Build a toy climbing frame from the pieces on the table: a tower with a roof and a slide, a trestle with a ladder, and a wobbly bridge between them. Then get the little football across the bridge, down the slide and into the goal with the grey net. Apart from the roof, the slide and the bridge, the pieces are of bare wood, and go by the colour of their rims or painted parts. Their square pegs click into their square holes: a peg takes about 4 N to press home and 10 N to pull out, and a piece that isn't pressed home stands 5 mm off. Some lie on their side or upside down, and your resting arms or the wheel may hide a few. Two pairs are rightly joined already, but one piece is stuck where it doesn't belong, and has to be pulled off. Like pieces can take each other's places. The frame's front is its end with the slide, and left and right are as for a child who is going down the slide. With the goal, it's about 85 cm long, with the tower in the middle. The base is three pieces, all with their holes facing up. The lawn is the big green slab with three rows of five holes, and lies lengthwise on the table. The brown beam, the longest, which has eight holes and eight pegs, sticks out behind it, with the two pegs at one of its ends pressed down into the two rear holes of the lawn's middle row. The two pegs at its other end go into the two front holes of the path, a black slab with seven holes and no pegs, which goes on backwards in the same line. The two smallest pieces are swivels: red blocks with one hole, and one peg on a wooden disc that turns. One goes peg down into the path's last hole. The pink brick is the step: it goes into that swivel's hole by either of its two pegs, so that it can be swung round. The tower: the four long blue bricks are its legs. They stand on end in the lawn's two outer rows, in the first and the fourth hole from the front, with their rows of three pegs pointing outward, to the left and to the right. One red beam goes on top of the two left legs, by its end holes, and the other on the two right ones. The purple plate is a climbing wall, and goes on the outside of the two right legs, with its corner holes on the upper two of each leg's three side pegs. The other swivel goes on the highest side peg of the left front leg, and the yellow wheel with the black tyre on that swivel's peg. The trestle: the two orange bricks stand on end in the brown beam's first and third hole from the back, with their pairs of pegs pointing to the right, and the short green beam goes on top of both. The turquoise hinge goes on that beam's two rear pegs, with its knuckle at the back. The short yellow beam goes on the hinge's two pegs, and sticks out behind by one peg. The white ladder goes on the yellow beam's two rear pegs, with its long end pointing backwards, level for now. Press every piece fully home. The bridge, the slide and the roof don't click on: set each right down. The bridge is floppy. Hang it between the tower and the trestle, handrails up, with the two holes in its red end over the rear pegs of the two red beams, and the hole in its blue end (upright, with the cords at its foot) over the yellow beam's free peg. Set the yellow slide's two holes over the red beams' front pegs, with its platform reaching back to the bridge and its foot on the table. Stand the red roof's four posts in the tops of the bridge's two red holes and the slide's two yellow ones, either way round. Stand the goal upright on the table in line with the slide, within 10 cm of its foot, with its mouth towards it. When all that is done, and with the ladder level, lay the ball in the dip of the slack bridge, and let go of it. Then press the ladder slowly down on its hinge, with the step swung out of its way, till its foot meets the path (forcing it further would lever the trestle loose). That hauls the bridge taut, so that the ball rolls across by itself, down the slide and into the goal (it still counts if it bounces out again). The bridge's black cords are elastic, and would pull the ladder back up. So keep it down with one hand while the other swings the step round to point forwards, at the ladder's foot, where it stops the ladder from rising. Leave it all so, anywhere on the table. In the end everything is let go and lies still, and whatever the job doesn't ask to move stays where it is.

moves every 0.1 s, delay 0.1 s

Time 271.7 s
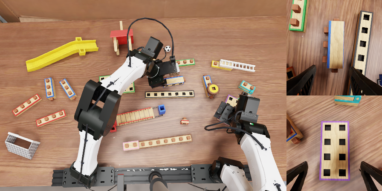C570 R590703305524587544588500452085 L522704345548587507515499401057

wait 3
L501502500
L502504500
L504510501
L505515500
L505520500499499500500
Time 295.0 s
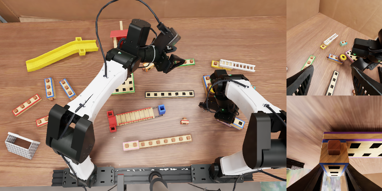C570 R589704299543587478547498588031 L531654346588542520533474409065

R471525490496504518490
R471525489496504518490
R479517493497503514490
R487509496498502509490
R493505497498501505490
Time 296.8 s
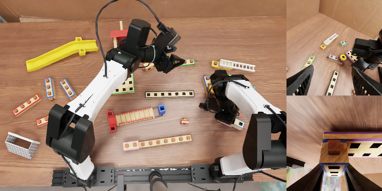C570 R589703298543587478547499588031 L531654346588542520533474409065

R500499502
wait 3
R501501501
R500502501
R500502501
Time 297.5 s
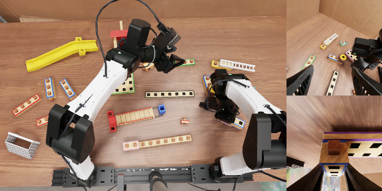C570 R589703299543587478547499588031 L531654346588542520533474409065

R501502501
R501502501
hold
hold
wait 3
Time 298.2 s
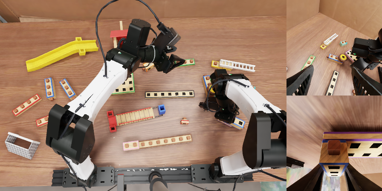C570 R589703299543587478547499588031 L531654346588542520534474409065

R500501499499500500523
R500501498499500500523
R500501499500500500519
hold
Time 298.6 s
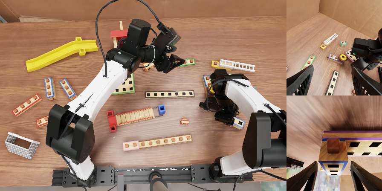C570 R589703299544587478547499588053 L531654346588542520534474409065

hold
R499500498
R499498499501500500500 L490502502499495502500
R499497500 L480503504498491503500
R498490501503500500500 L456507508496481506500
R497484503504500501500 L434510509494472508500
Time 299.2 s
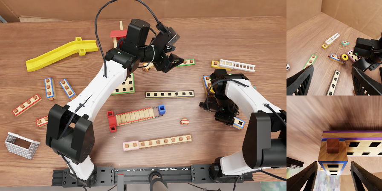C570 R589703299544587478547499588053 L527657347585545525540473413065

R494476504504500501500 L419509509494465509500
R491469507503500501500 L413511508495462509500
R489472510503500501500 L411518506494461509500
R489477510503501501500 L410524505493460509500
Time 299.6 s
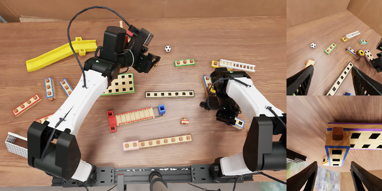C570 R589697298545586476546501589053 L504660350570554547568473431065

R491485507503501501500 L410526502493460509500
R493491506503501501500 L410526499494460508500
R494494504503501502500 L410526496495460508500
R495495504503501502500 L409527494495460508500
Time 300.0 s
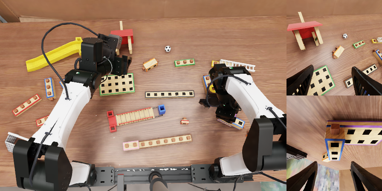C570 R588694300545586476546500589053 L476669351541564565591476466065

R495495504503501502500 L410528490496461508500
R495495504502501502500 L410528487496461508500
R495495503 L412530483496461509500
R496497502 L413531481496462509500
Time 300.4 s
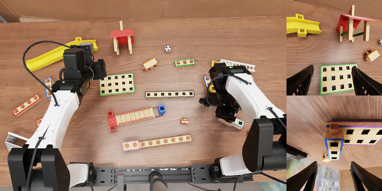C570 R587693300545587477546500589053 L449678349508570571598483506065

R498498500 L416533478497463510500
R499499500 L418537475496464510500
L431541475494469509500
L441542476493474508500
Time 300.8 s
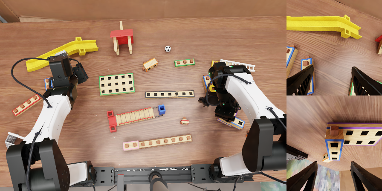C570 R586693300543587477547500588053 L420689345473571565589493545065

L459536483495482506500
L471533488496488505500
L484527490496493503500
L490522491496496502500
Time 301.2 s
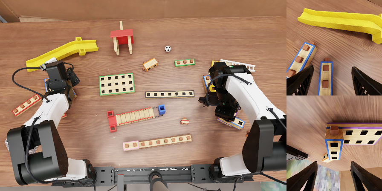C570 R586693300543587477547500588053 L410698344461571559582498557065

L493514491497497501500
L494510490498498501500
L495507490498498502500
L497507490
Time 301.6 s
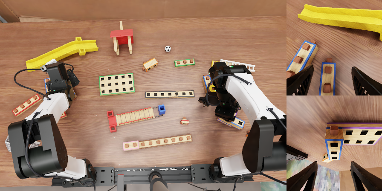C570 R586693300543587477547500588053 L409700344461571558582498557065

L497508490498498501500
L497508490
L498506492
L498502495
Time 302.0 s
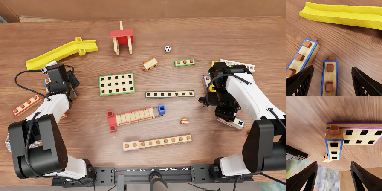C570 R586693300543587477547500588053 L409701342460572557581499558065

L498500498
L499499499
hold
hold
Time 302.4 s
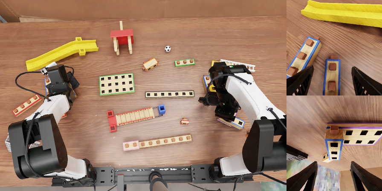C570 R586693300543587477547500588053 L408702341459572556581501559065

hold
L500498501
L500498501
L500498501
L500498501
L500498501
hold
L500498501
L500498501
L500498501
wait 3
L499500502
L499502503501501501500
L497507505
L497514506
L496524505497502500500
L497530505496502499500
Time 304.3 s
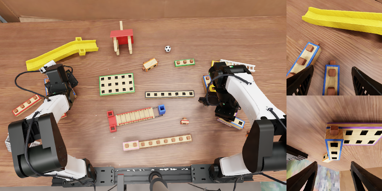C570 R586693300543587477547500588053 L406702344457569559581499559065

L498527504496502499500
L499524504496502499500
L500518504497502499500
L501514504498502499500
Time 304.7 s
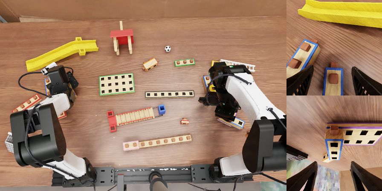C570 R586693300543587477547500588053 L405708344457570557581501559065

L501510505
L501509504
L502509503
L502508503
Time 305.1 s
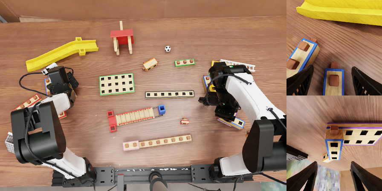C570 R586693300543587477547500588053 L405709345458570558581500559065

L502508503
L502506503
L501501504500501500460
L500498504500501500460
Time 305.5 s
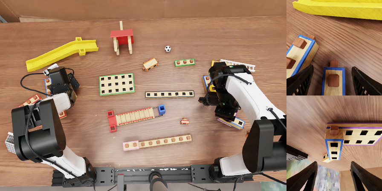C570 R586693300543587477547500588053 L405711345459571557581501558055

L500498503501501500460
L500499501500500500470
L500500500500500500470
L500500500500500500470
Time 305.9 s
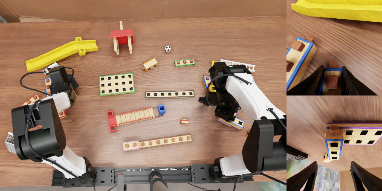C570 R586693300543587477547500588053 L406711346459571558582500557031

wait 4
R493494504503499503500 L500496501
R486487508505499507500 L500492502502500501490
R468475518511497516505 L503483501
R452468524515495525505 L507474498502501500490
R436464530519490533507 L517455498505501494490
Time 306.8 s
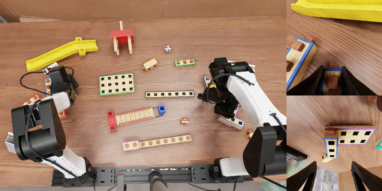C570 R580685306536593489544494589057 L406710344460573556582501557031

R427464531519486538505 L525438501510500488490
R421465531519482540505 L543429510519497474490
R417466532519478541500 L558428515524495461490
R415465529519474541505 L570435515524492448490
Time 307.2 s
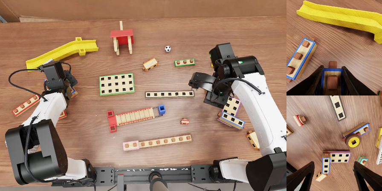C570 R559673318501599516534484593064 L415692344472573562579481558031

R413464526520471541500 L576441512521490440490
R412463522521467541505 L580445508514490435490
R411462518521464540500 L582447504509492432490
R412465509521461539505 L584448500502495431490
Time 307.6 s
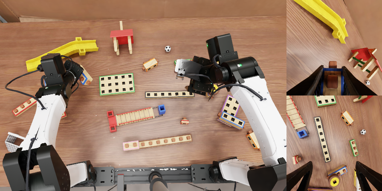C570 R534660331456581538515465592070 L436677348506567574546433558031

R414470502520458537500 L587450495496498430490
R419479494519456534500 L584456491492504437490
R422487491518454531500 L579461488490509444490
R431499486513457526500 L561469488493511460490
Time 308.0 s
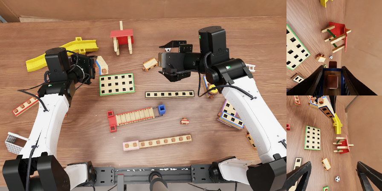C570 R507645338417543535498435576073 L459666348544554572499421561031

R439506483510460522500 L546477488495511472490
R452512483504470516500 L530485491497508484490
R462517484500478510500 L520490492498506490490
R475517488496487505500 L513494494499504494490
